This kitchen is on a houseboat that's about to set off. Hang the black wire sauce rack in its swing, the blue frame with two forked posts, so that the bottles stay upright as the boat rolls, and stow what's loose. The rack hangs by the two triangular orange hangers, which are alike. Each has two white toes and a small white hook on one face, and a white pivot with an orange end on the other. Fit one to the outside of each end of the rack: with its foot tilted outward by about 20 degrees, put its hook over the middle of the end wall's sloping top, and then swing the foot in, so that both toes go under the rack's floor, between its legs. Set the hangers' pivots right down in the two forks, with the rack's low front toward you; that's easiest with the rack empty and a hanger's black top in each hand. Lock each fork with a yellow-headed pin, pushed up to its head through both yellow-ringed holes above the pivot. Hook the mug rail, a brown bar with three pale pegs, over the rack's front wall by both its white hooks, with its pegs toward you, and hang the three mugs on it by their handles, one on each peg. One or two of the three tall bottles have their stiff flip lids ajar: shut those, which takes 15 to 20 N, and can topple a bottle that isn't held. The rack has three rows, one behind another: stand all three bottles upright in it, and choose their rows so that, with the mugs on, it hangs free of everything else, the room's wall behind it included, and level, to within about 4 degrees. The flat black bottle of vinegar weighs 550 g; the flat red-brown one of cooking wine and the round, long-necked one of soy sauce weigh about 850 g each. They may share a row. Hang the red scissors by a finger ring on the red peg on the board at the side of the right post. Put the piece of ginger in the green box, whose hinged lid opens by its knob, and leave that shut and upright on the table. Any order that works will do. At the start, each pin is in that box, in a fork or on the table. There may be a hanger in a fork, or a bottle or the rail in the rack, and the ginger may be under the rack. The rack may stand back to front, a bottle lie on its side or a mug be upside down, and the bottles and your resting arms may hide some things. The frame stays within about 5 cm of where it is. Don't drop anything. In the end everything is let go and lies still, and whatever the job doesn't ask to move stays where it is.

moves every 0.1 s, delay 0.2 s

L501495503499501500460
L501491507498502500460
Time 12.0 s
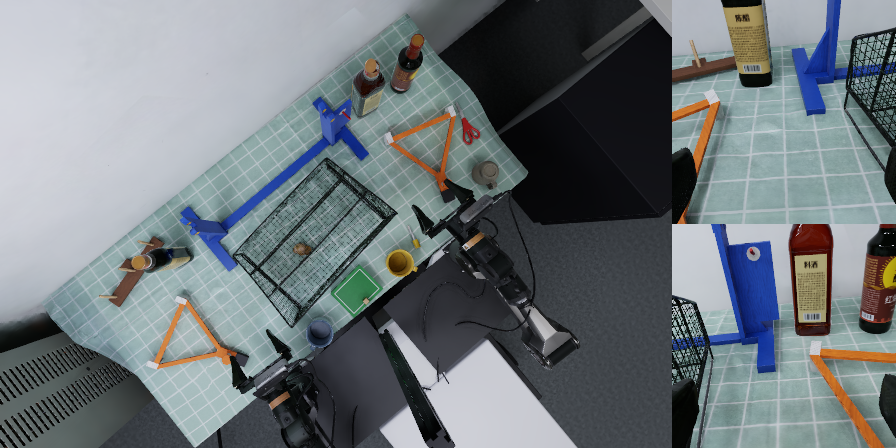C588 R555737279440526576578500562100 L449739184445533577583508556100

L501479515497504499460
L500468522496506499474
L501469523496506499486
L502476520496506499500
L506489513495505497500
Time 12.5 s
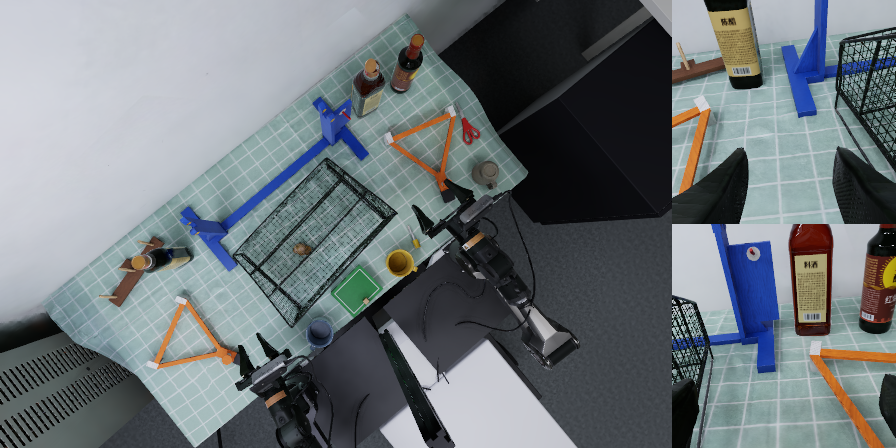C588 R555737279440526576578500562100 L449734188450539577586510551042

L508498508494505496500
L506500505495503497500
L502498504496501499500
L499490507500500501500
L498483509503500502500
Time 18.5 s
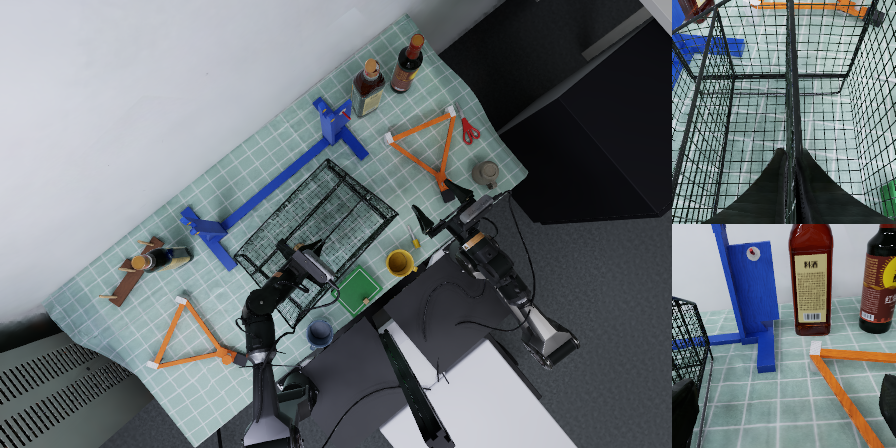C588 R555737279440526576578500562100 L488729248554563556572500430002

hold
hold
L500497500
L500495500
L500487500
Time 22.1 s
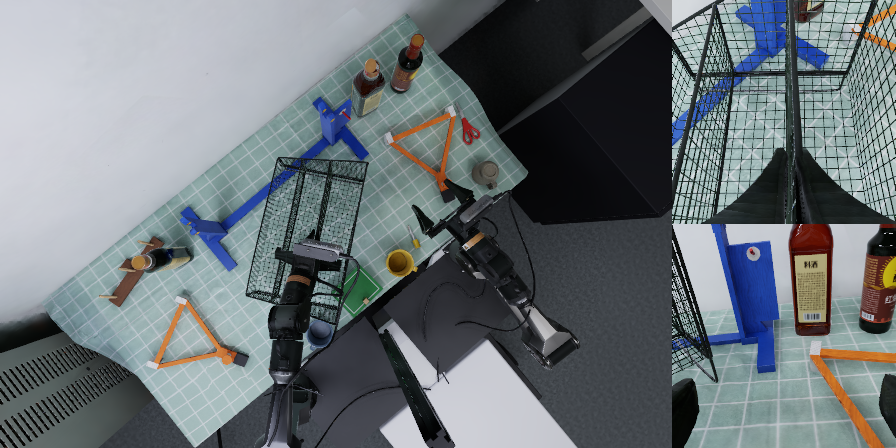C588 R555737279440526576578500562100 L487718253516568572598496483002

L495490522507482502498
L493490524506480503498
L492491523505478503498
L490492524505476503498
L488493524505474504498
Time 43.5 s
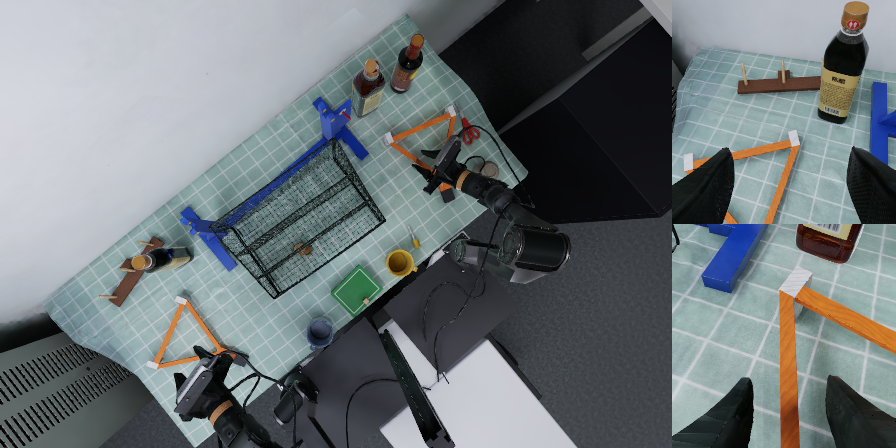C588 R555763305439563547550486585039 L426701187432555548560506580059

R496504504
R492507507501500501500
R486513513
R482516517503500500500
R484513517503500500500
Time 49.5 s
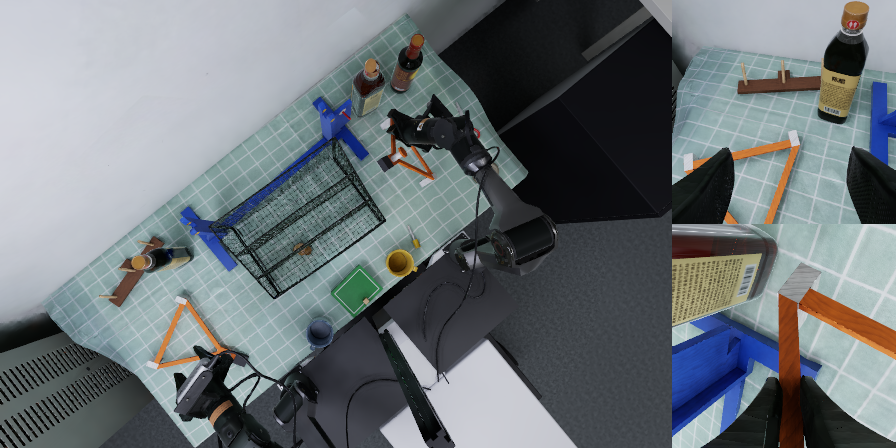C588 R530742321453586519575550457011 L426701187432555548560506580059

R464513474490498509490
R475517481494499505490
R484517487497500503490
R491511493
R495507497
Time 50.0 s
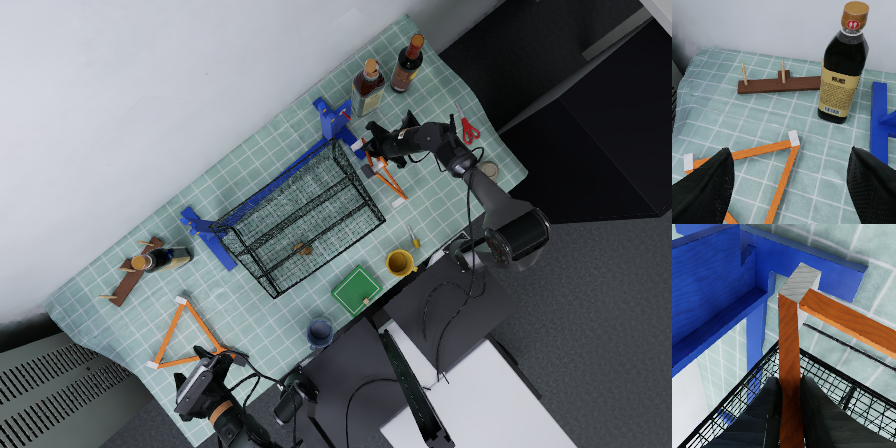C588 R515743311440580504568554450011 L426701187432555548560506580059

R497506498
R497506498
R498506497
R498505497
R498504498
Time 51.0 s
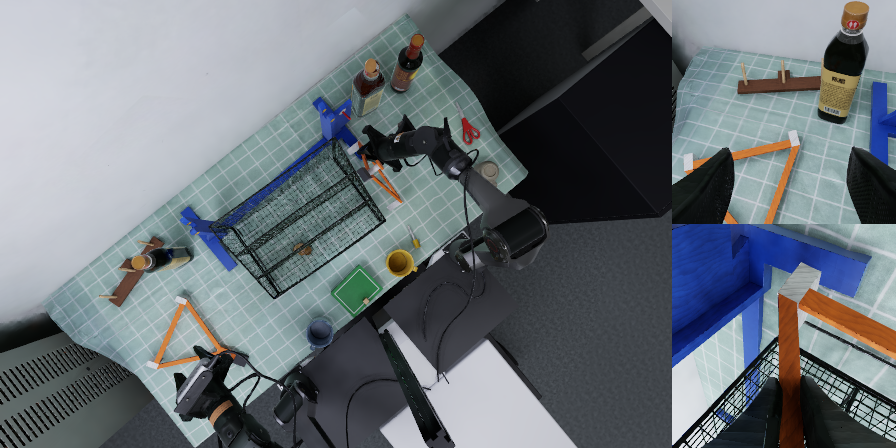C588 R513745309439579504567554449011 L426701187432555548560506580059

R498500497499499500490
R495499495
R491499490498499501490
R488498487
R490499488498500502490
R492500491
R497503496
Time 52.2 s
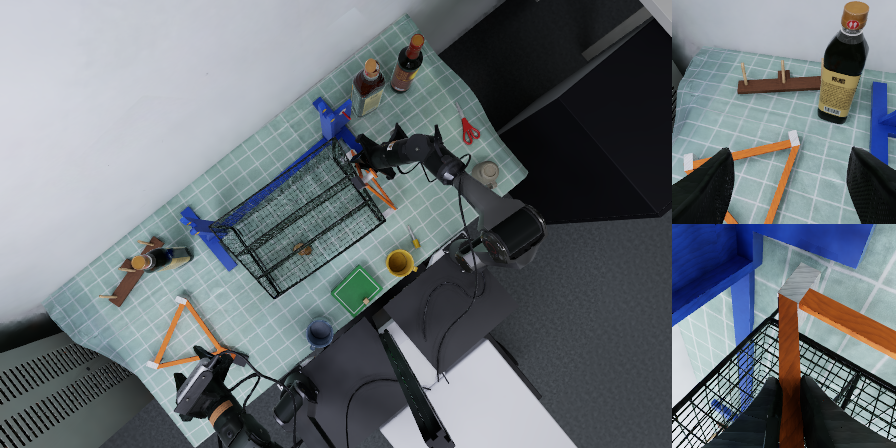C588 R509748304437578500567554449011 L426701187432555548560506580059

R499511500494500507490
R495508497492500511490
R492505495490500514490
R490503491489499515490
R490501491491499513490
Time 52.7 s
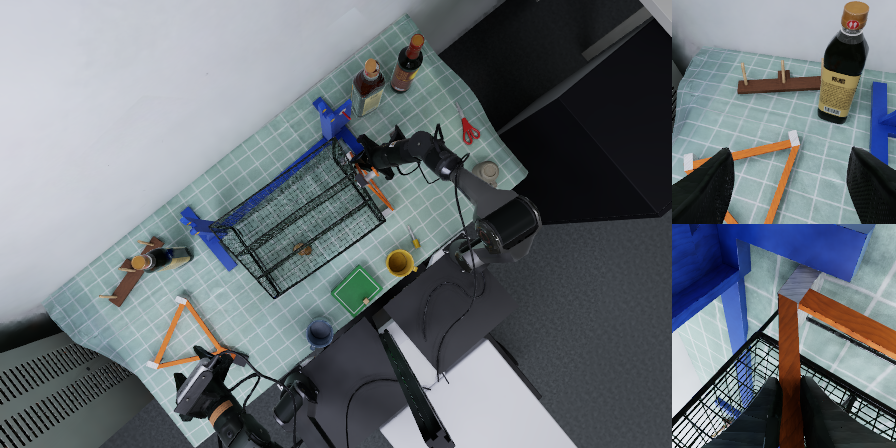C588 R509753305432573497563556446011 L426701187432555548560506580059

R492500492492499511490
R496498495495499507490
R498498496496499504490
R500499496497499502490
R500499496
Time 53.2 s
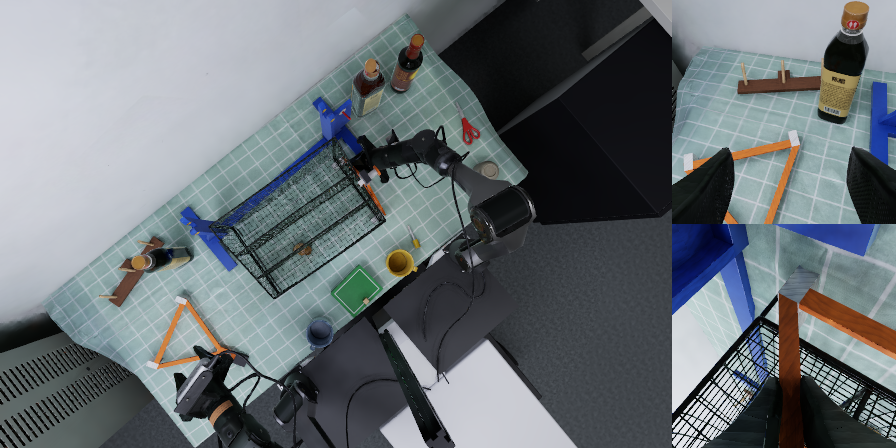C588 R506754303423563491555559441011 L426701187432555548560506580059

R500499496
R500499496
R500499497
R500499497
hold
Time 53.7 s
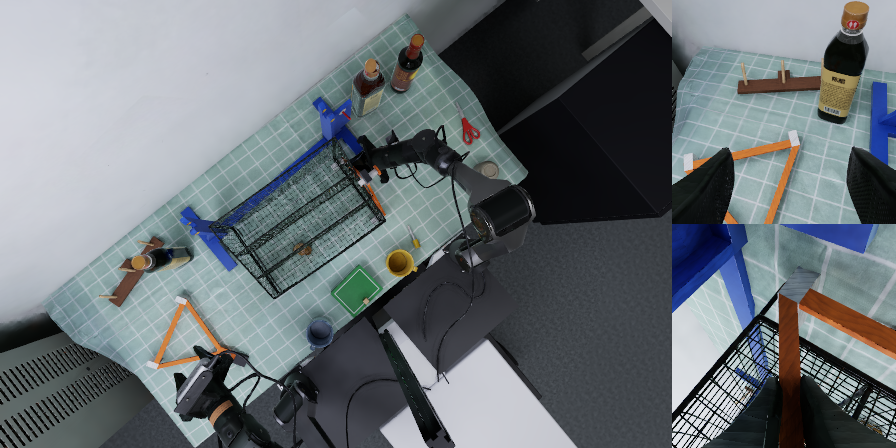C588 R506754303422562490554559440011 L426701187432555548560506580059

hold
R501499499499500501514 L490503497498498502480
R501499500499500501514 L481506493497495503480
R502499501499500501511 L461513484492490508490
R502499504500501501500 L444520477488487512500
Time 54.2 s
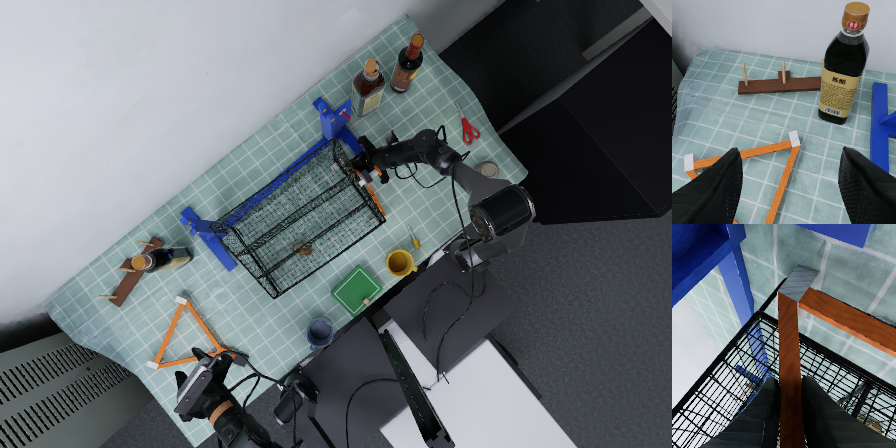C588 R506753302421561489554559440018 L425701186431554547560506580045

R503499505 L434531473484488515500
R503499505 L433536471482491515500
R510493505 L443548477482499512500
R517488506 L453557482482506509500
R526479506506499497536 L472563492487512503500
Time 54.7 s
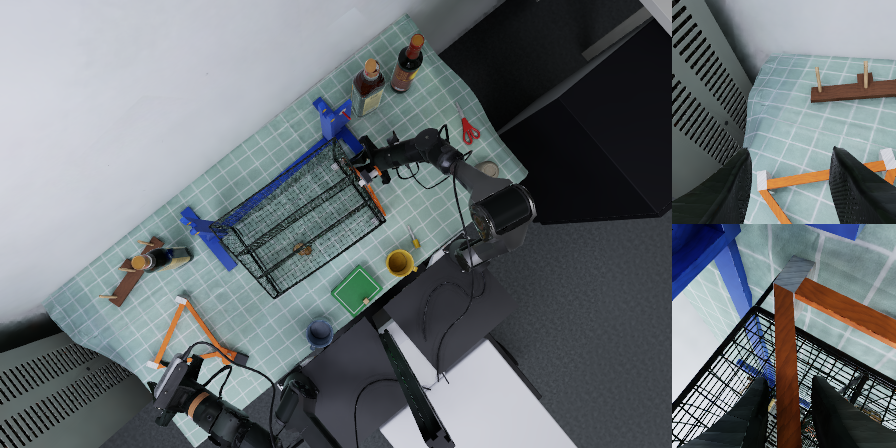C588 R507753302420559487553558438023 L404712177417549527545531584040

R520483504506499497536 L488547499493512500500
R523481503509497495523 L500553504497516495500
R528475502520494490505 L515560511503520489500
R536467502530491484500 L529572516507523483500
R540463503539488480500 L546566523513523479500
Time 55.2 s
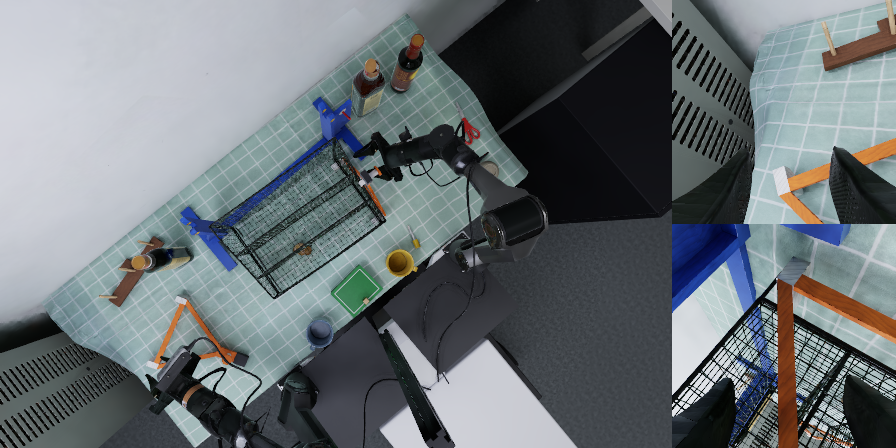C588 R515746303422562489555560442059 L395734173420551531556544571040

R541462506543488478500 L555557525516522477500
R541459510546488478500 L550538522516516480500
R540456511547488478500 L541525518514512484500
R539454511548487479500 L524512511509506490500
R537452511548487479500 L513507505505502494500
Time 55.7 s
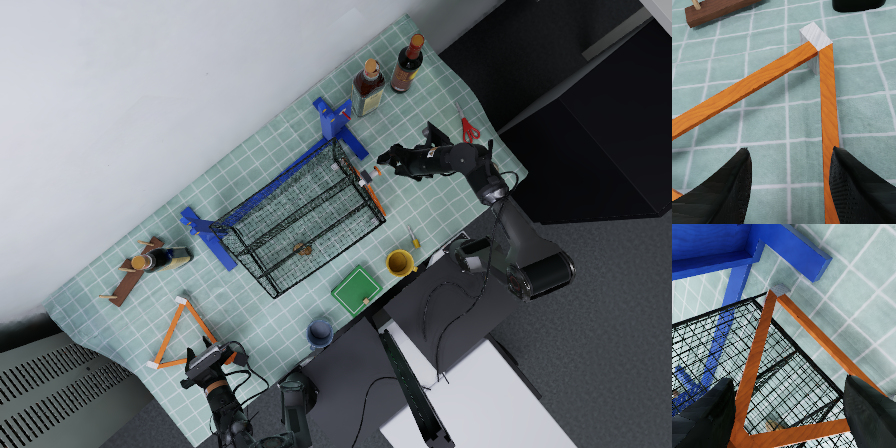C588 R530733298441581509579559485059 L411756180448561560582516555040

R537450511548486480500 L506504501503500496500
R537449509548485480500 L504504500502499497500
R536450508547485480500 L504504500502499497500
R534450507546485480500 L504504500501499497500
R526458507538488484500 L502503500
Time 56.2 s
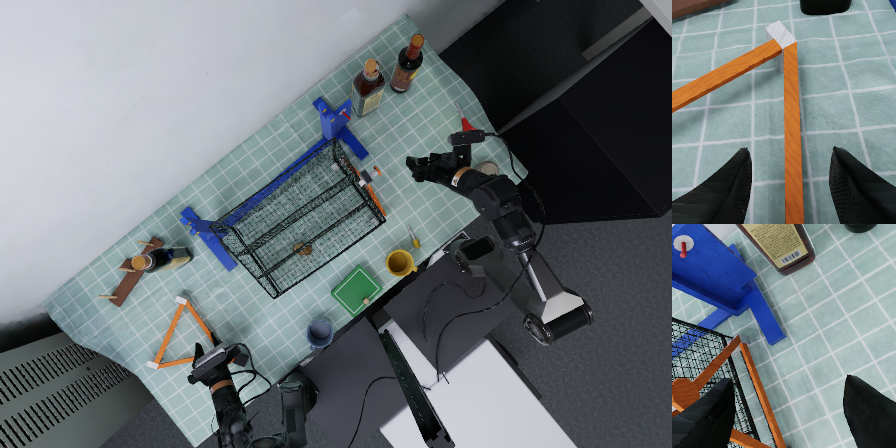C588 R547719298459579546591529530059 L414758182453560565585509553040

R518465506530490488500 L501502500
R510475506520495493500
R504481506513497497500
R500485506509499501500
R499486506508499501500
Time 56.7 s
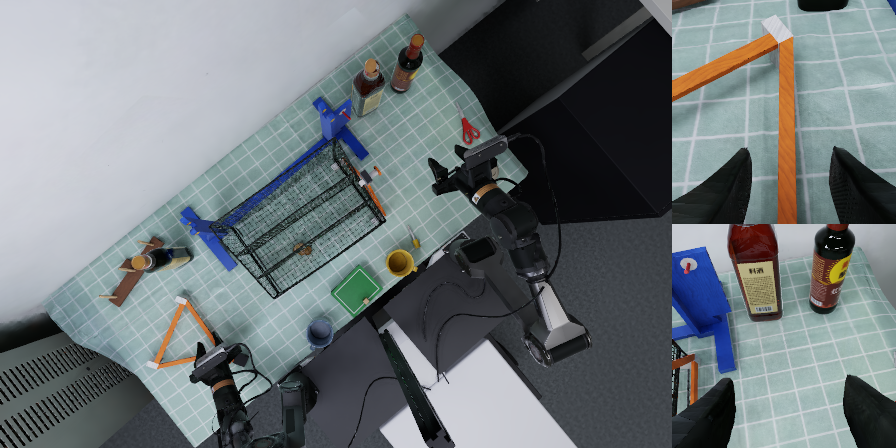C588 R556711298465566566587497549059 L415758182454560565584507553040

R498486505508499502500
R498485505507500502500
R498488504506500502500
R499492503504500501500
R499494502
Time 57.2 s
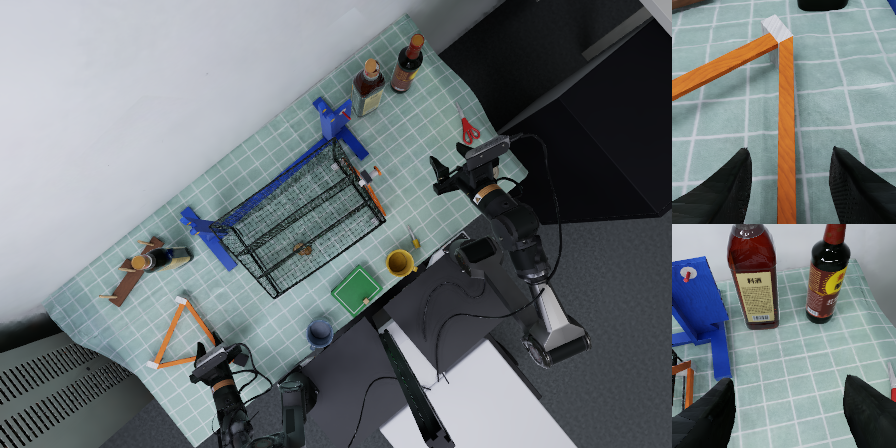C588 R557709299465563569587495549059 L415758182454560565584507553040

R499497501
hold
hold
hold
hold
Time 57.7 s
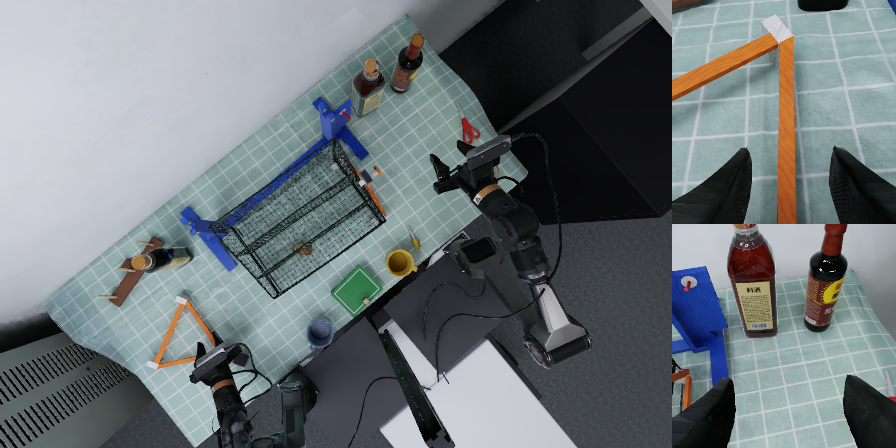C588 R556708299464561571587493549059 L415758182454560565584507553040

L496504504
L493508508500501501500
L488514514
L483517517499501503500
L482512516499501504500
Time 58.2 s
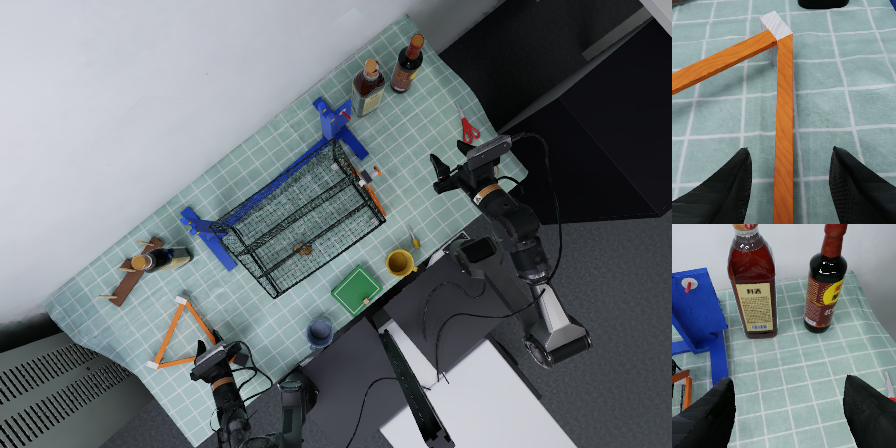C588 R556707299464561571587493549059 L414761183455561565584505554040

L484507513500500504500
L489501509500501503500
L493498507501501503500
L495496505501502503500
L496496504501502503500
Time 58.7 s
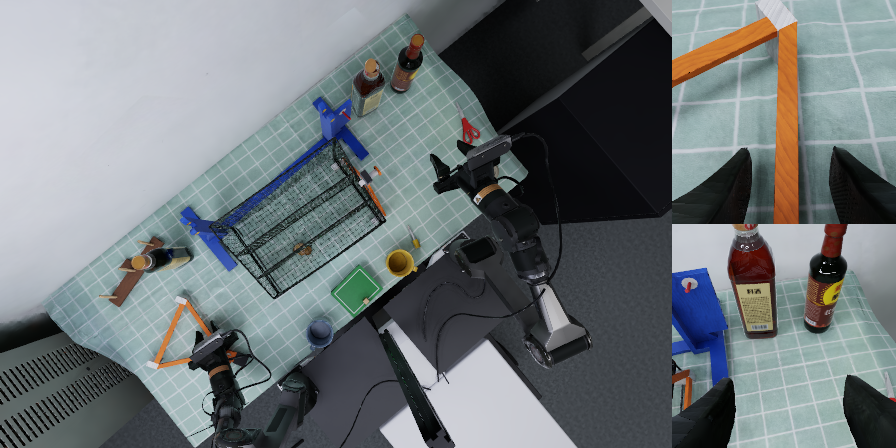C588 R556707299464561571587493549059 L410767188454562564584506554040

L496495504501502503460
L496495503501502503460
L496496503500501502475
L498497502500501501489
L499498501500501501489
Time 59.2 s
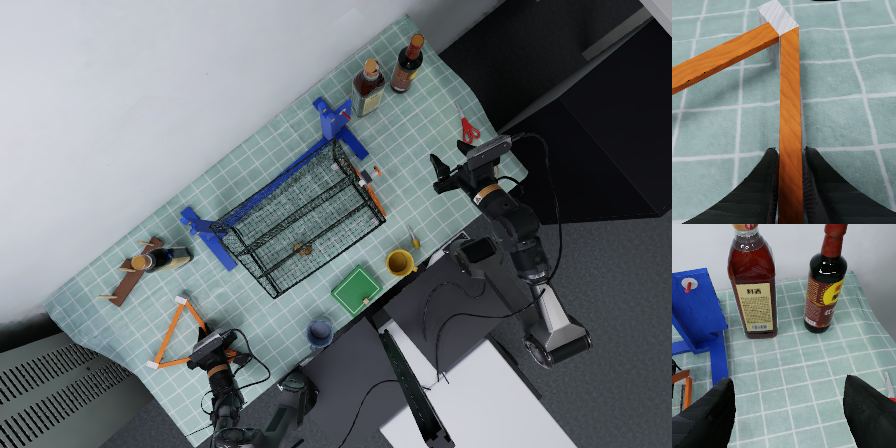C588 R556707299464561571587493549059 L410766188454561564584507554011

L499499500500500501489
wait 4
L500494500
L500490500
L500476500
L501466500
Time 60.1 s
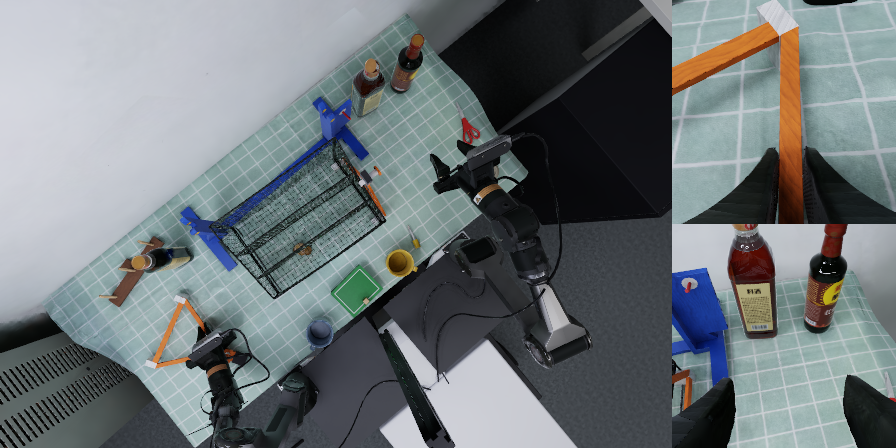C588 R556707299464561571587493549059 L409765188453560565584508554011

L501466499
L501472497
L500485496
L499494496
L498499495
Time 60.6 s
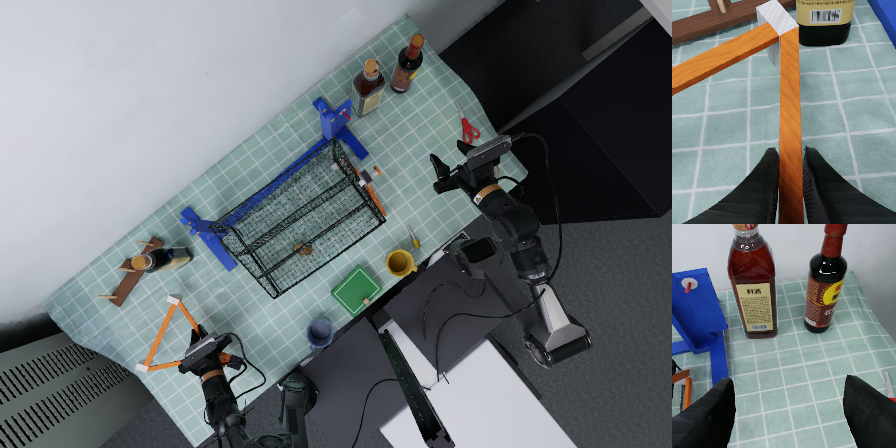C588 R556707299464561571587493549059 L410753190454559566585507552011

L497499495
L497499495
L497499495
L497499496
L498499498
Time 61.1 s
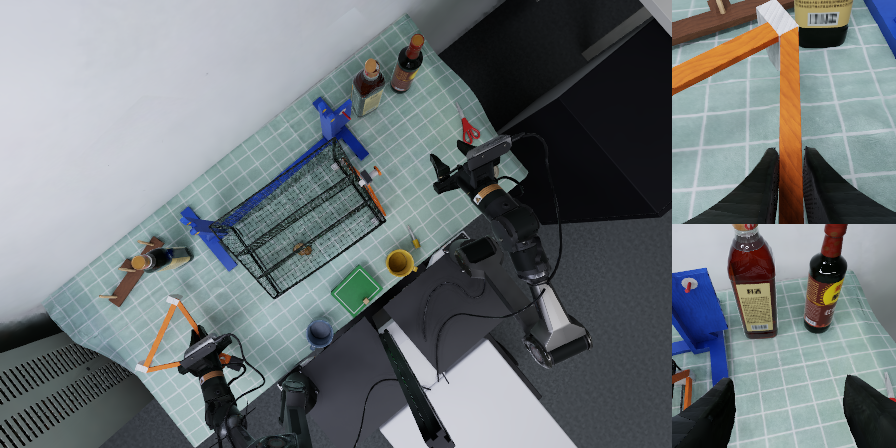C588 R556707299464561571587493549059 L410752189455560566585507552011

hold
hold
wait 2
L491493501499496503490
L482487501497492506490
L474470504498482507490
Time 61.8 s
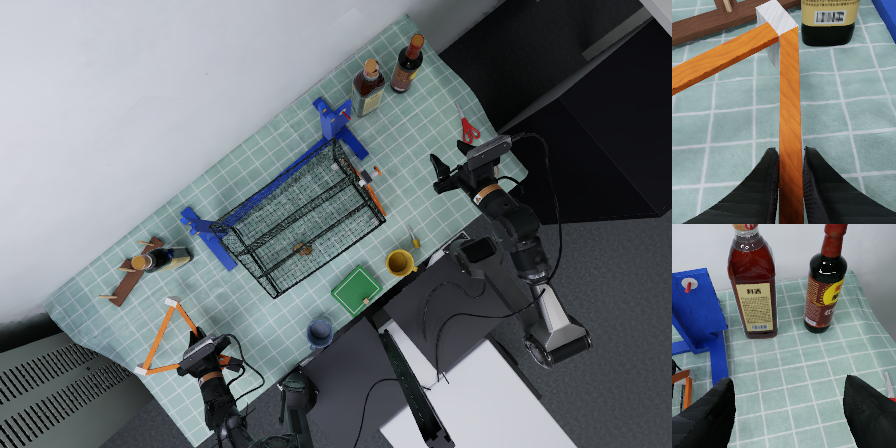C588 R556707299464561571587493549059 L409752189453560564584508553011

L471457507499474508490
L490454512504471500490
L510459515508471491490
L524474513509478486490
L534488513508487482490
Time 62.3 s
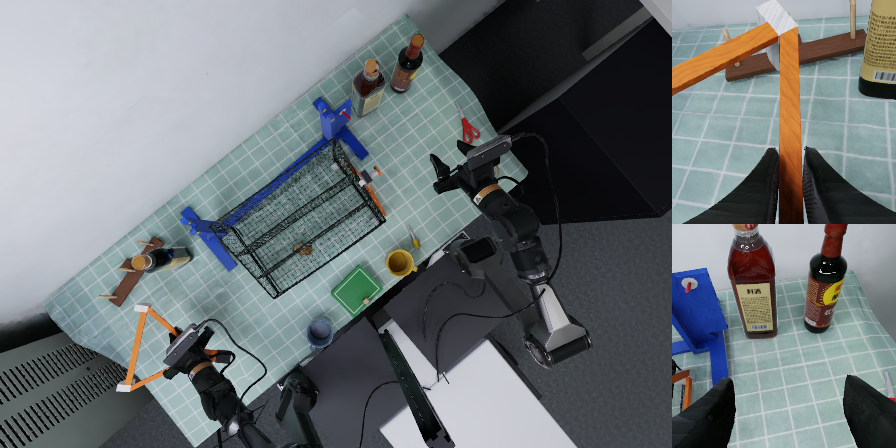C588 R556707299464561571587493549059 L402738193433557548566516573011

L550496519509493475490
L553500526510494468490
L548501530511492465490
L529504532511487462490
L515508535511482460490
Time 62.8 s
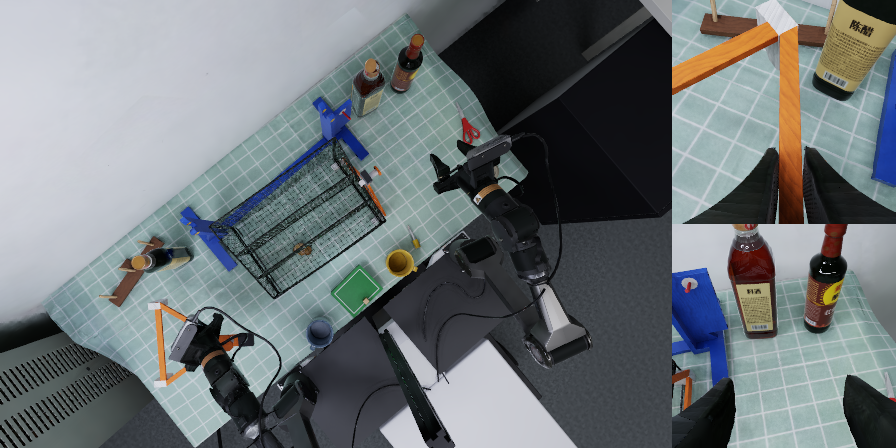C588 R556707299464561571587493549059 L417731201443570543550488586011

L507510540511480457490
L504508543511479456490
L504504548512481455490
L505501553513482454490
L509502551513487459490
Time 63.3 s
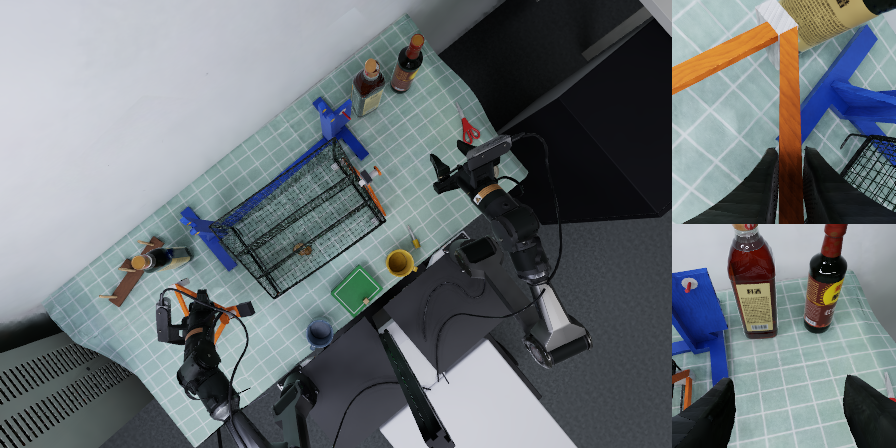C588 R556707299464561571587493549059 L420731216475586546511456589011

L513503548513490464490
L520511538510495474490
L524517530507497482490
L522518520504499489490
L519517514502500493490
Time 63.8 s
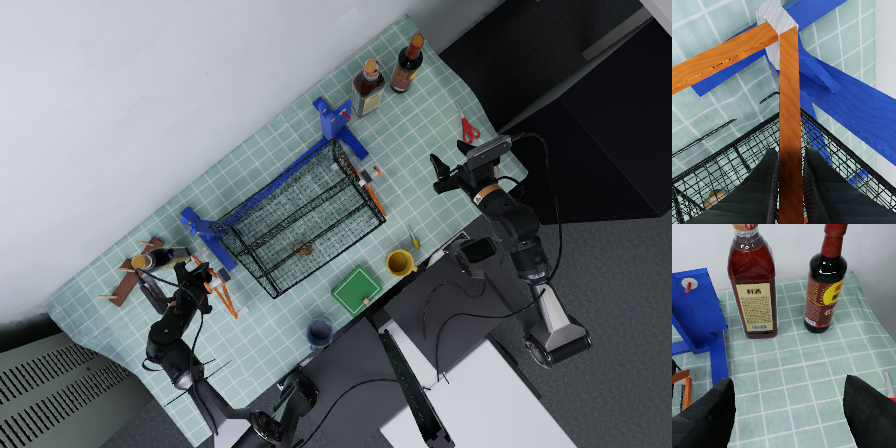C588 R556707299464561571587493549059 L422731234507581558472445579011

L512513508501500496490
L507510504
L505508502
L504507502
L504507502
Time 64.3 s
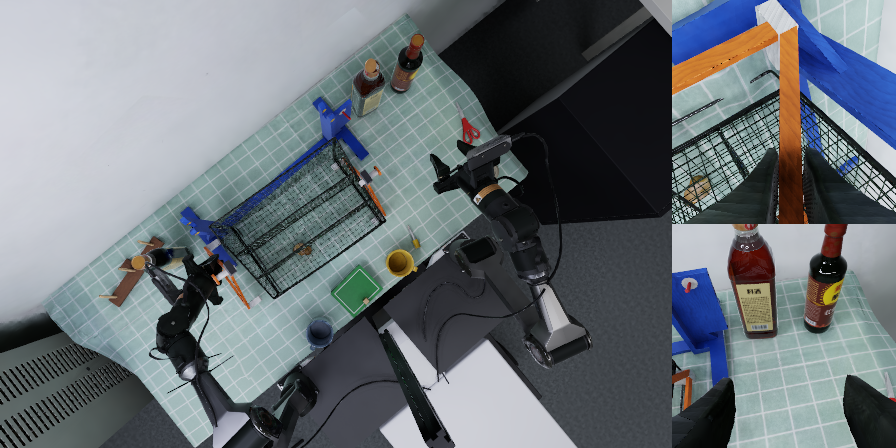C588 R556707299464561571587493549059 L426734238511578561467445577011

L504507502
L504506501
L502504501
L501502500
hold
hold
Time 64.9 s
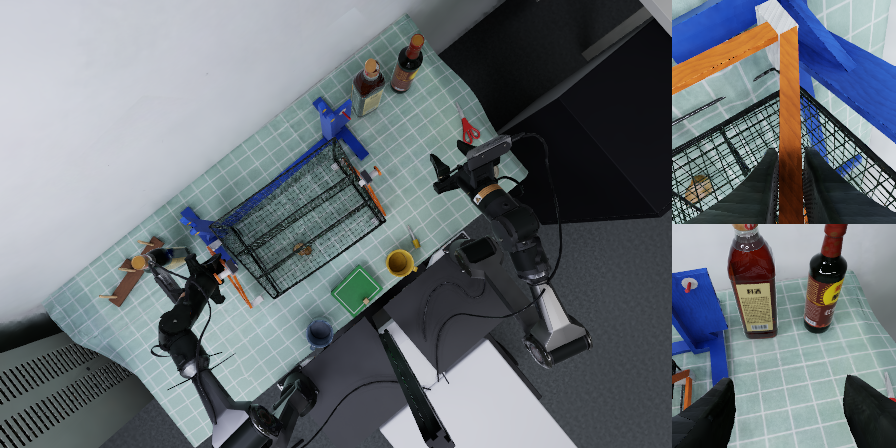C588 R556707299464561571587493549059 L427736238513578561467446577011

hold
L503500502
L507500503
L512500506501501499490
L516500507
L516499507501501499490
L514498506501501499490
L507499503
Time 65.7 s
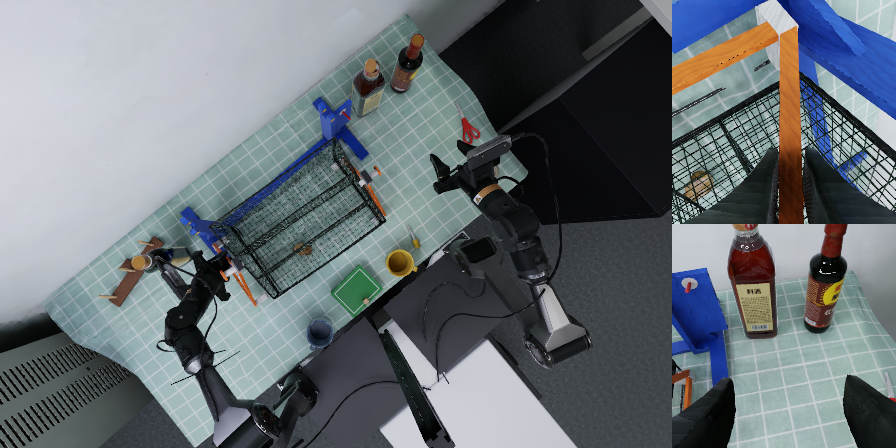C588 R556707299464561571587493549059 L431737240515578560468446578011

L502502501
L497507499
L496511497
L496514497501500499490
L497516497501500497490
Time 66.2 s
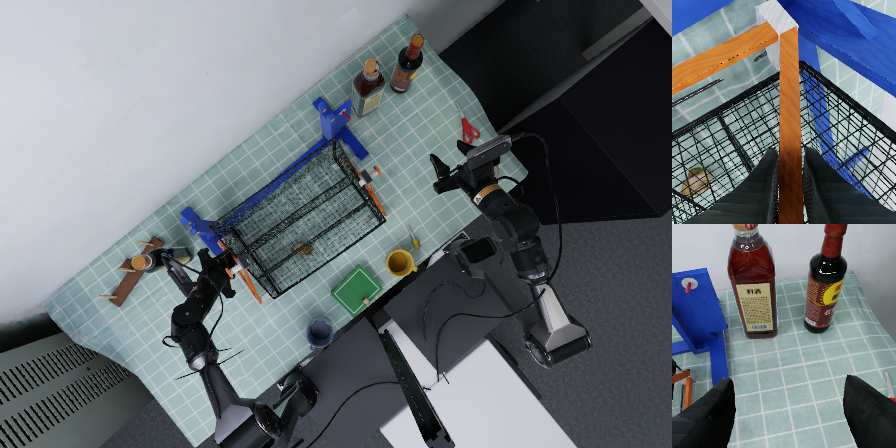C588 R556707299464561571587493549059 L433739241515578561468445577011

L500513499504500492490
L503510501507500488490
L506507504509500486490
L509504505511501485490
L509501504509501487490
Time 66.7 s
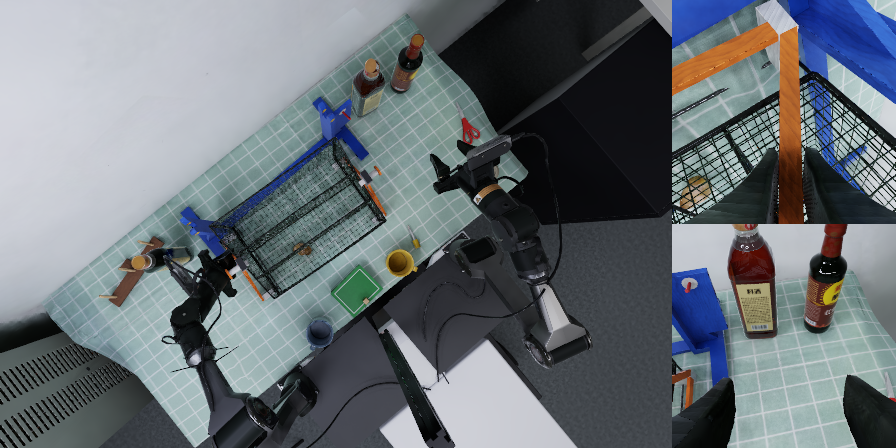C588 R556707299464561571587493549059 L432745241520573565464444574011

L508500503508501489490
L505500501505501492490
L504500499503501495490
L503500498501501497490
L503500497
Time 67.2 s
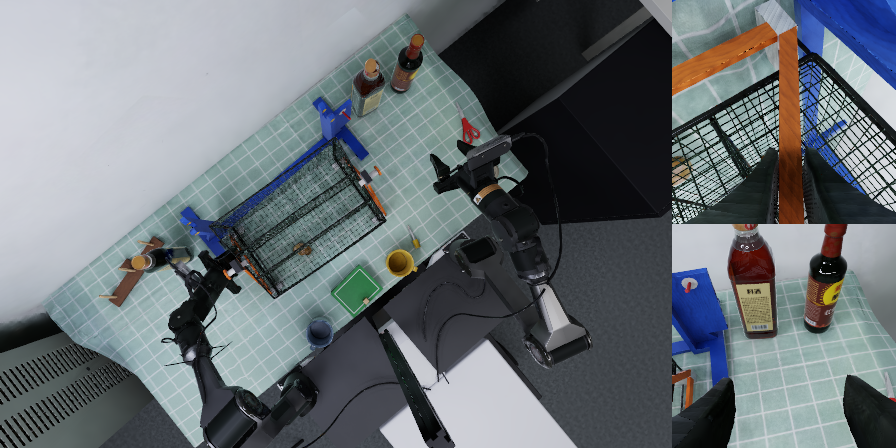C588 R556707299464561571587493549059 L434746243529562572455442568011

L502500497
L502500498
L502500498
L502499499
hold
hold
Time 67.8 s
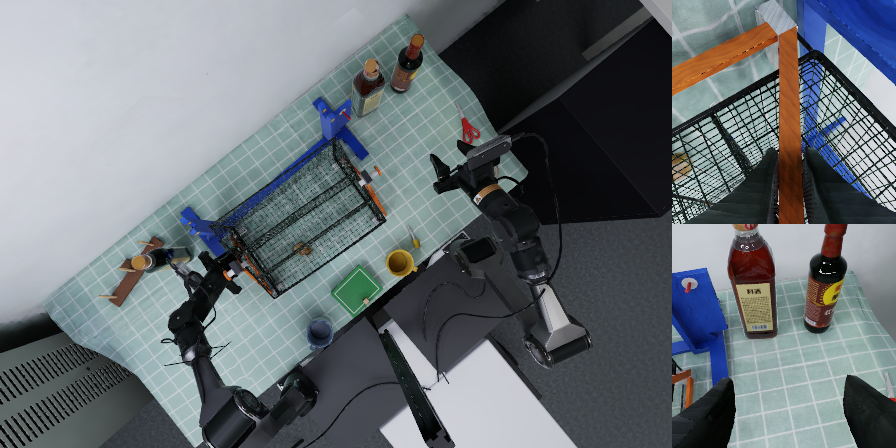C588 R556707299464561571587493549059 L434746243531562573455442568011

hold
R495503497497498500492 L501499500499501501514
R489505495495497500492 L501499500498502501514
R476511488491495498500 L501498501497503503511
R467516484487494496500 L499496502497503504500
R462518482487495493500 L498496503499502504500
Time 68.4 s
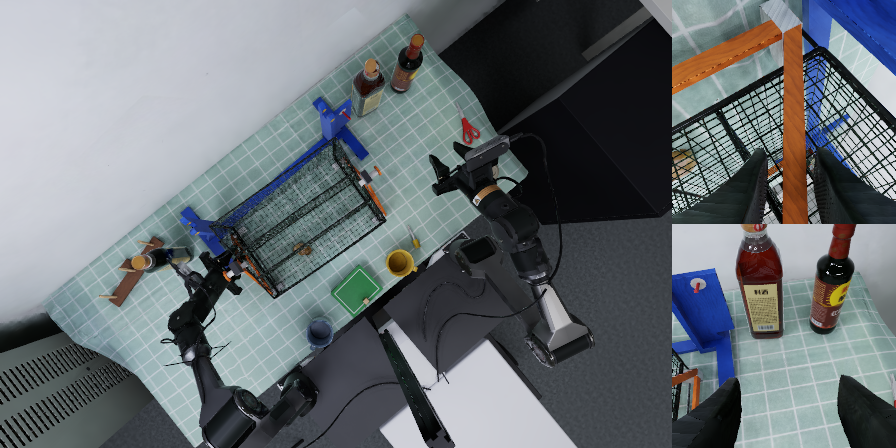C588 R554707298462561569585495552052 L435746242532562572455443569023

R461515481490496492500 L498496502500501503500
R459509478495498493500 L495491497500501503500
R458503477499499495500 L492486492500501503500
R458496474503500499500 L489478486500502505500
R457490473506500502500 L485472482500503508500
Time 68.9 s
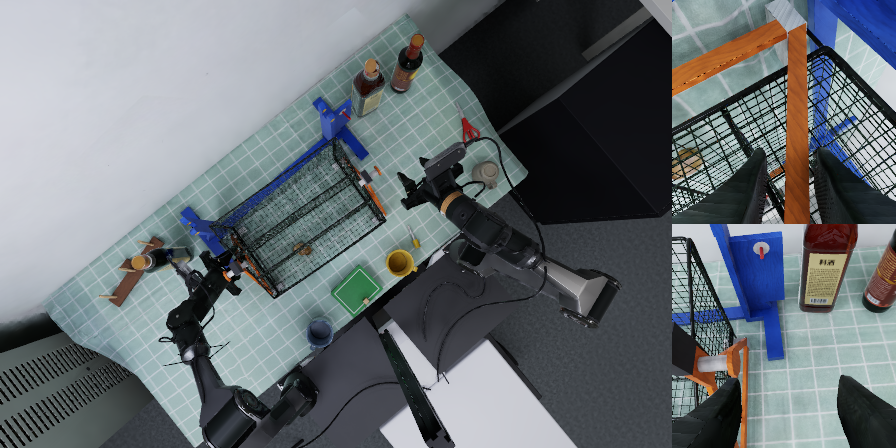C588 R536711288460572557579496561052 L435746241533564569457445572024

R466490477507501503500 L485466486497507518528
R476491483506502504500 L486463491494511526528
R490496492504502501500 L482455498493512536514
R497499498502502499500 L480448502493512543500
R502501502501502498500 L476437505496508546500
